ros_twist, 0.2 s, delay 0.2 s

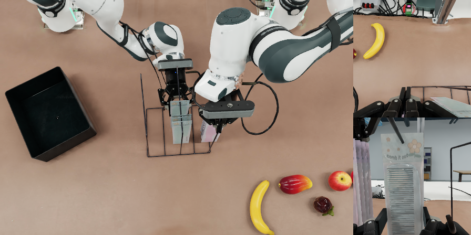R 530 28 169, 100 8 -1, 8 -100 3, 60. L 624 148 285, 43 1 -90, 5 -100 1, 5. Camera 864 28 1052, -34 -1 -94, 0 100 -1

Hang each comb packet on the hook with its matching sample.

right_twist: {linear: {x: 0.052, y: 0.004, z: -0.001}, angular: {x: 0.00, y: 0.00, z: 0.00}}
right_gripper: {position: 0.050}
left_twist: {linear: {x: 0.000, y: 0.000, z: 0.000}, angular: {x: 0.00, y: 0.00, z: 0.00}}
left_gripper: {position: 0.000}
